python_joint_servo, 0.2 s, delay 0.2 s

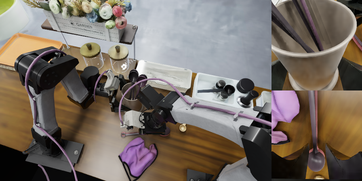R joints 57 95 55 -39 -12 -48, 153 -58 25, -7 27 -96, 96 28 0, 30. L joints -19 116 26 78 71 12, 253 59 52, 0 -100 -6, -100 0 -1, 84. Camera -74 -32 694, 51 11 -85, 22 -98 0
right.servo_j([0.993, 1.666, 0.967, -0.679, -0.210, -0.840])
right.gripper.move(0.030)
left.servo_j([-0.327, 2.020, 0.447, 1.368, 1.239, 0.205])
left.gripper.move(0.084)

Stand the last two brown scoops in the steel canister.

right.servo_j([0.995, 1.712, 0.951, -0.655, -0.213, -0.857])
right.gripper.move(0.012)
left.servo_j([-0.325, 2.012, 0.449, 1.332, 1.239, 0.203])
left.gripper.move(0.066)
